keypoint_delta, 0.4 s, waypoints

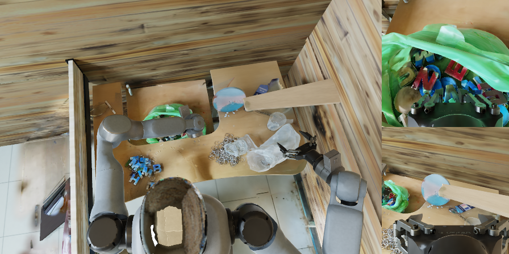R 387 991 329, -36 56 74, 89 -5 46, 103. L -100 1311 492, -36 89 28, 90 25 37, 29. Camera 1345, 0 94 35, 100 0 0

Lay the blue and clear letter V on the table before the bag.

L499505502482495493516505506
